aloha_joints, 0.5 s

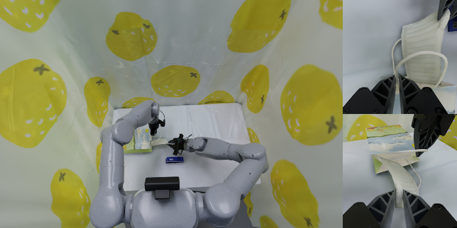R joints -21 -42 -27 -98 62 -5 6, 385 -3 85, 30 77 -56, 93 -36 0, 8. L joints -4 -86 55 -52 -61 19 -61, 463 87 84, -18 0 -98, -98 10 18, 3. Camera -15 -39 1239, 47 1 -88, -3 -100 -2
[-0.075, -1.506, 0.967, -0.904, -1.072, 0.328, -1.057, 0.04, -0.360, -0.729, -0.472, -1.702, 1.084, -0.088, 0.105, 0.10]

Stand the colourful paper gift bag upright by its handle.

[-0.075, -1.506, 0.967, -0.904, -1.072, 0.328, -1.057, 0.00, -0.423, -0.945, -0.447, -1.502, 1.073, -0.173, 0.182, 0.00]
